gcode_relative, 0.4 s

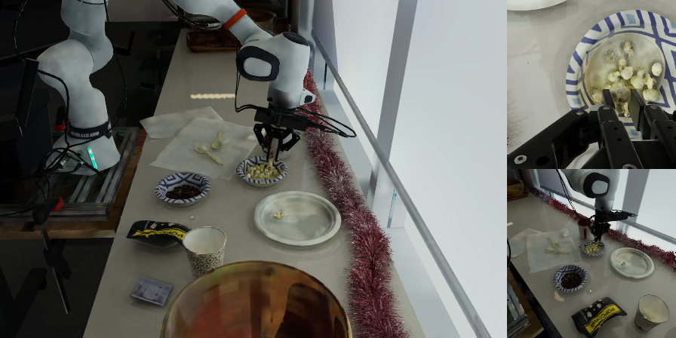R 550 -156 78, -15 2 -99, -97 18 15, 20. Camera 463 -1282 738, 2 85 -53, 100 -3 0

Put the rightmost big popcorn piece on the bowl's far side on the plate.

G91 G1 X5.8 Y-12.8 Z11.1 A0.0 B0.0 C0.0 S20.1
